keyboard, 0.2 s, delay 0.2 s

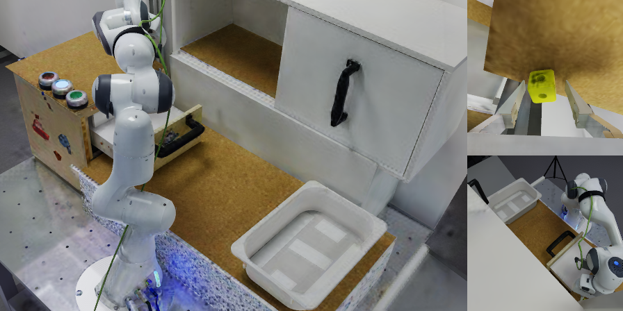R -287 1032 1735, 9 94 33, -97 0 26, 60. Camera 1284, 3 66 75, 100 -5 0

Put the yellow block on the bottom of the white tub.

> f1 w2 x42
